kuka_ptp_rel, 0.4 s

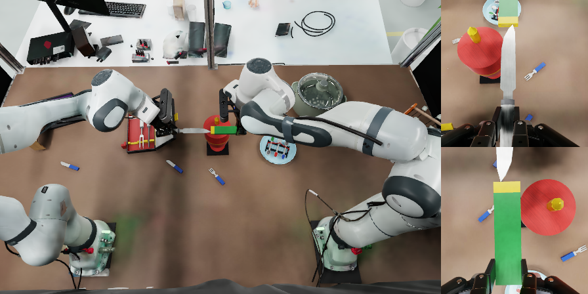R joints 29 -3 19 -117 5 118 -45, 360 -107 316, 0 10 -99, 100 0 0, 34. L joints 94 24 -138 -139 -4 140 50, 358 153 318, 0 -45 -89, -100 0 0, 18. Camera -150 -28 1208, 44 -1 -90, -1 -100 0

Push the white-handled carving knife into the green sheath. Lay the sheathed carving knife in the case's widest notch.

R: PTP_REL {A1 0.21, A2 0.46, A3 0.13, A4 0.56, A5 -0.21, A6 -0.06, A7 0.44}
R: GRIP(0.4)
L: GRIP(0.2)
